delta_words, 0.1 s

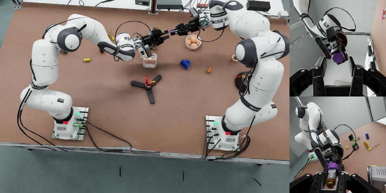R 192 997 831, -95 24 -20, -7 44 89, 27. L 159 1004 824, 94 -25 21, 25 97 6, 50. Camera 1276, 1 93 36, 100 -1 0

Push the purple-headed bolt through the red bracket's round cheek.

R right 0 tipaway 0 close 27 L right 14 up 2 away 3 tipaway 10 ccw 3 tipleft 3 close 1
